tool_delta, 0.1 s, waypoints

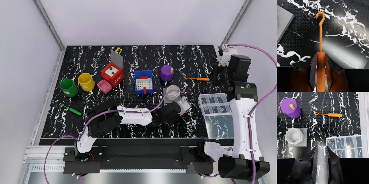R 340 664 471, 0 58 81, 100 0 0, 11. L 197 908 370, 66 65 38, 49 1 -87, 16. Camera 952, -1 86 51, 100 1 0

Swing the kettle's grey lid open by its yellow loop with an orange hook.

R500500499501500500498 L472497511500494500484
